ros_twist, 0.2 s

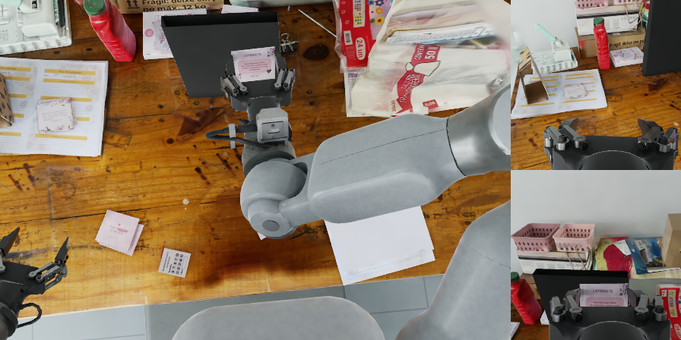R 535 -63 339, 88 3 -47, 3 -100 -1, 70. L 297 330 202, 78 -23 -58, -28 -96 -1, 89. Camera 98 -23 1314, 24 -2 -97, -10 -100 0

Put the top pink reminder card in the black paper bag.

right_twist: {linear: {x: 0.131, y: -0.001, z: 0.107}, angular: {x: 0.06, y: -0.68, z: -0.06}}
right_gripper: {position: 0.063}
left_twist: {linear: {x: 0.000, y: 0.000, z: 0.000}, angular: {x: 0.00, y: 0.00, z: 0.00}}
left_gripper: {position: 0.089}
